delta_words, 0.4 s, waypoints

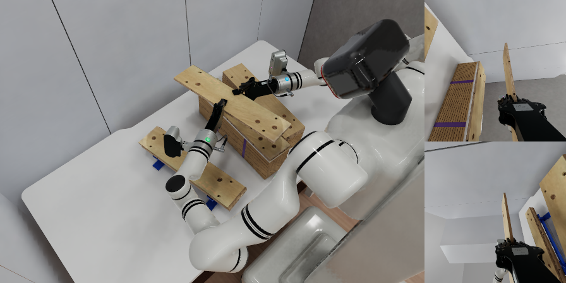R 71 766 705, -94 -8 -33, -6 100 -8, 8. L 32 760 658, 34 9 94, 6 -100 8, 8. Camera 1032, 0 82 57, 100 0 0

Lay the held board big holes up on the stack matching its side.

R right 1 close 8 L left 2 near 1 tipaway 0 open 16
